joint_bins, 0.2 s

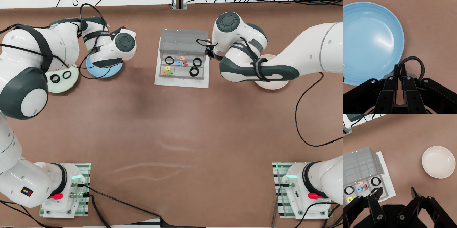R joints 26 17 12 -117 -25 136 81, 509 -180 153, 23 -12 -97, -45 -90 1, 88. L joints -28 26 3 -119 51 150 -104, 593 289 82, 42 25 -87, 54 -84 2, 8. Camera -44 20 1046, 32 3 -95, 0 -100 -3

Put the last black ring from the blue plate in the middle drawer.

120 120 127 120 140 128 111 255 127 127 121 132 121 126 141 0
